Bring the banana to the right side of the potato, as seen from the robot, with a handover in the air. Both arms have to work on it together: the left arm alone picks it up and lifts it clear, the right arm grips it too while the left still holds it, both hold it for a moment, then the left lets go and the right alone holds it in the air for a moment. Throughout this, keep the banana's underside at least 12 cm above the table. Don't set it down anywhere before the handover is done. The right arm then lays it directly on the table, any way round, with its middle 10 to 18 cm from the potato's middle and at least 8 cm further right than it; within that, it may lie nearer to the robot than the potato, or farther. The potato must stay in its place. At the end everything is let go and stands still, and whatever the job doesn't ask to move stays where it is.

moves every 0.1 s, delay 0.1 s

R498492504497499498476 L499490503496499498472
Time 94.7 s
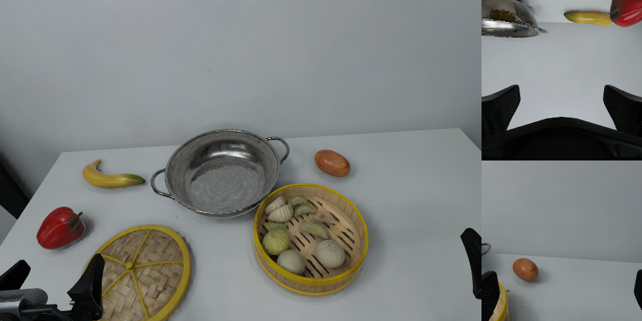C545 R578582293493501600599492507100 L430587292496519598400502495100

R497483507493498496476 L497480507493497497473
R493472514489496493488 L495468515488495494485
R490464520486494490500 L494461521486494493500
R486465526485492487500 L492462530484493491500
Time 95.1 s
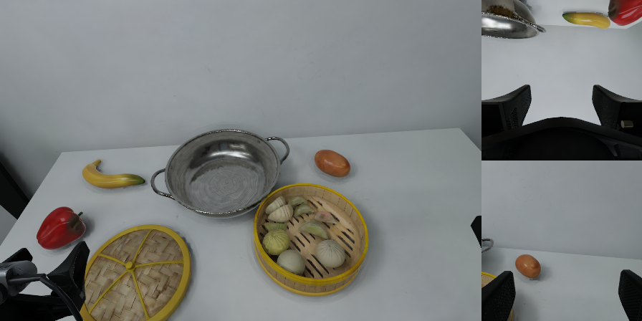C545 R576575296490512599599489511077 L429579296493530595401505491073

R483467530485491486500 L491465535483492491500
R481474531486491487500 L490473538484492491500
R481479531487491488500 L490480539486492491500
R483484526489492490500 L490486533488494493500
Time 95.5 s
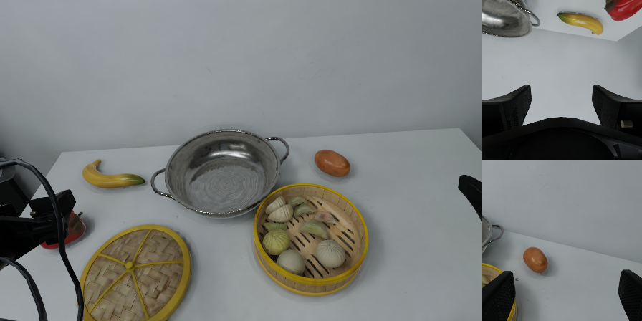C545 R571565306484529594595478523077 L426569307489547588402511481073

R481488525490491492500 L489491534489494494500
R478489526490490492500 L488493537489494494500
R477490526491489492500 L490495537489494493500
R476492527491489492500 L488499538489493493500
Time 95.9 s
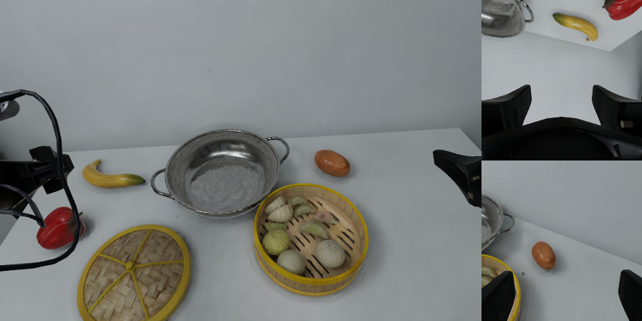C545 R565562314478542588590474535077 L422566319486558580405514474073

R475494527492489491500 L486502539489493493500
R473495526492489492500 L485505539489493494500
R473498526492489492500 L484509539489493494500
R472499525492489493500 L484511538490492494500
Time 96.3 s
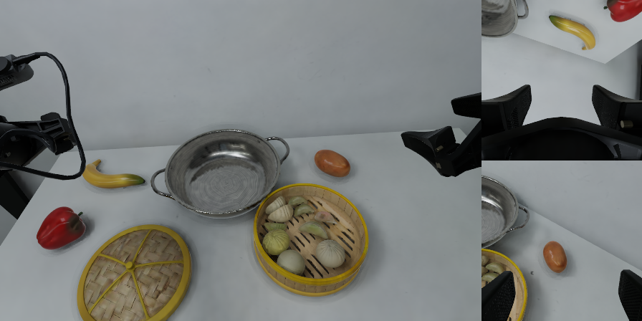C545 R559560321472551581584472546077 L418568331485568572407516466073

R472501524492489493500 L484512537490492495500
R470504523492488494500 L483516535490493495500
R469504522493488494500 L482520534490493495500
R469505521494488494500 L482521533491493495500
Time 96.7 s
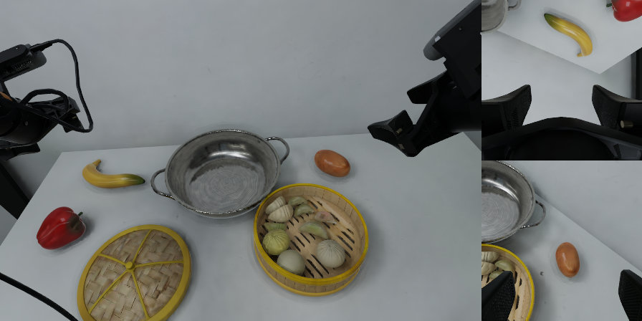C545 R549562331467563570574471560077 L412573344484577561412516456073

R469507520494488494500 L482524531491493495500
R469508519494487494500 L482525530491492495500
R469509518494487494500 L483526528491493496500
R468511516494487495500 L483528526492493496500
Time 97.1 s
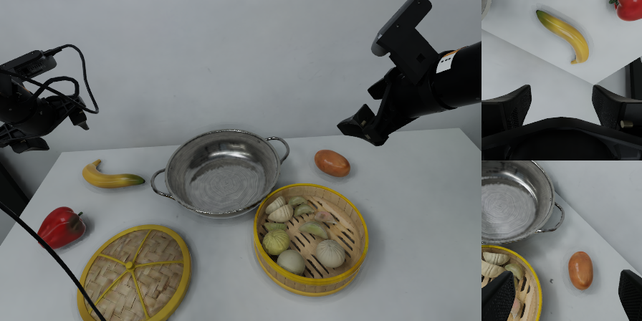C545 R540566338462570561564472572077 L406582355484584552416516448073

R467512515495487495500 L482531524492493496500
R468513514495487495500 L482531523492493496500
R468514513495487496500 L482533521492493496500
R469514511495487496500 L482534519491493496500
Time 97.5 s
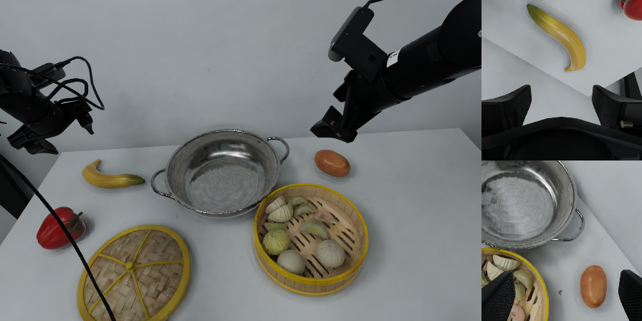C545 R530571343459576551552474581077 L401593363484589543421514441073

R470514509495488496500 L483534517492493497500
R473513507496489497500 L483536514492493497500
R476512506497490497500 L484535512492493497500
R479510504498491498500 L486532510493494497500
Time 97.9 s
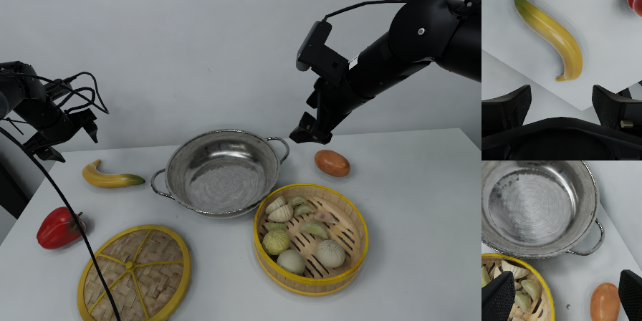C545 R522576346456580541542477588077 L395605368485593533425511434073

R484507503498493499500 L489524507495495498500
R486505502499494499500 L491519505496496499500
R488504502499495499500 L493515504497496499500
R490502501499496499500 L494510502497497499500
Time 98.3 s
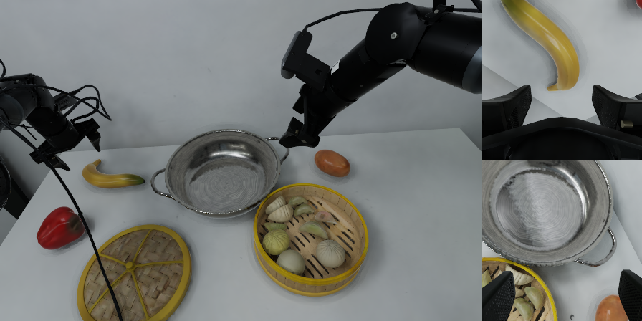C545 R518579347455581537536479591077 L392613370485595528429509431073

R491502500499496499500 L495509501497497499500
R491502500499496499500 L496508501498498499500
R490502500500495500500 L496508501498498499500
R491502501500495500500 L496509501498498499500
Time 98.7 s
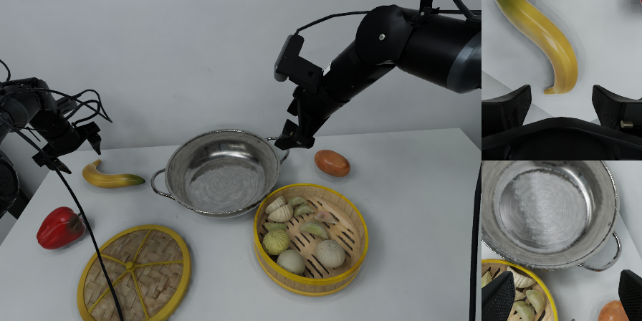C545 R517580348455582535534480592077 L391616371486596526430508429073

R491502500499496500500 L496509501498498499500
R491502501499496499500 L496508501498497499500
R492502500499497499500 L497506501
R494500500 L499503500
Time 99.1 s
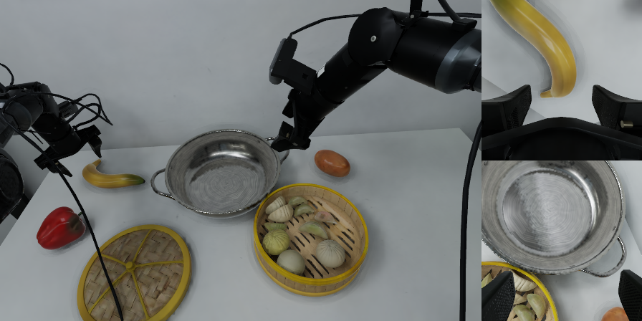C545 R515582348454583532531481593077 L390619371486596524431508428073

R496499499
R497498499
R497498499
R497498500
R498498500
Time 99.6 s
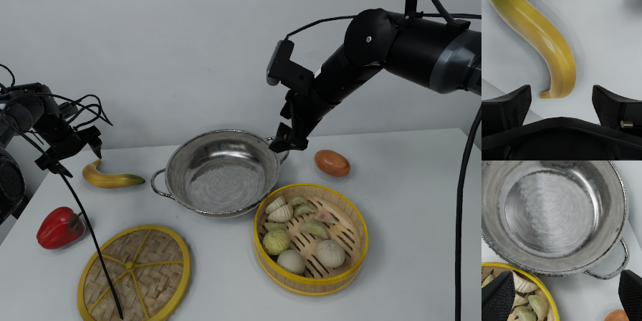C545 R514582348454583532530481593077 L390619371486596523432508427073

hold
hold
hold
hold
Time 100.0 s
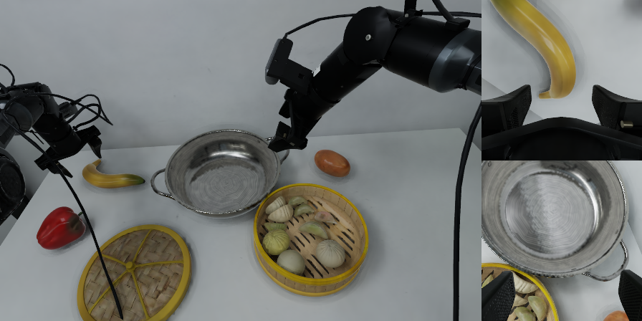C545 R514581348454583532529481594077 L390619371486596523432508427073

L498512502
L497522503
L496526504
L496526503
L497522502500500501500
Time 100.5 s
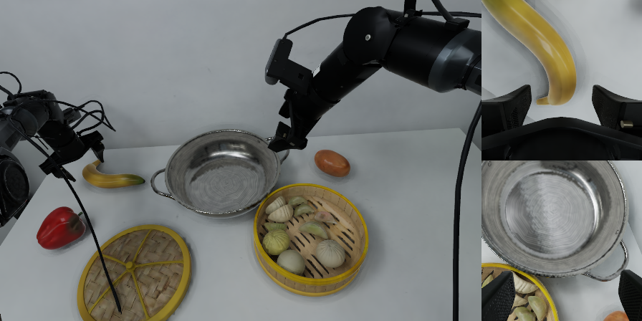C545 R514581348454583532529481594077 L389626372486596523432507427073

L497518502
L498515502
L499513502
L500513501
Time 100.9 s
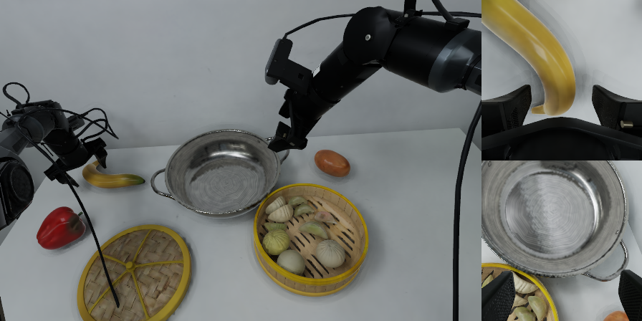C545 R514581348454583532529481594077 L388630372485596522432507427073

L500512501
L500512501
L500510501
L501507501
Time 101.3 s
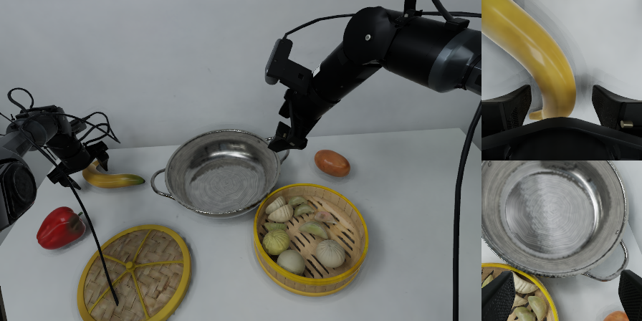C545 R514581348454583532529481594077 L388633372485596522432507427073

L501505501
L501503500
L501503500
L501503501500501500460
